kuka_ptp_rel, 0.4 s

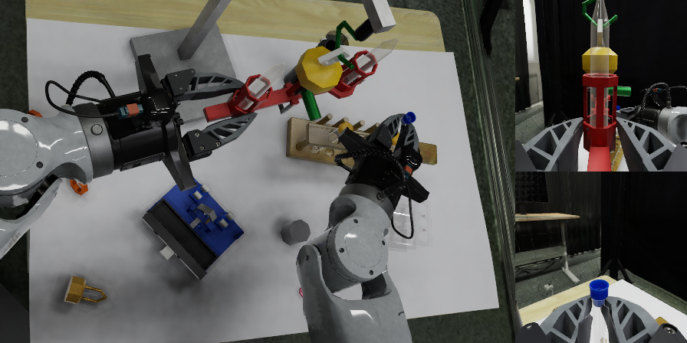R joints -114 -92 89 -104 5 -3 -40, 397 -341 186, 76 -62 -18, -63 -77 0, 12. L joints 73 -47 -43 -99 -41 -10 -35, 380 -47 300, 26 -96 0, -96 -26 0, 29. Camera 149 203 924, 22 -38 -90, -10 -93 37

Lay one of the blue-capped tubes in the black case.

R: PTP_REL {A1 -4.54, A2 3.54, A3 -1.76, A4 0.24, A5 -4.17, A6 -3.96, A7 2.02}
R: GRIP(0.0)
L: GRIP(0.5)
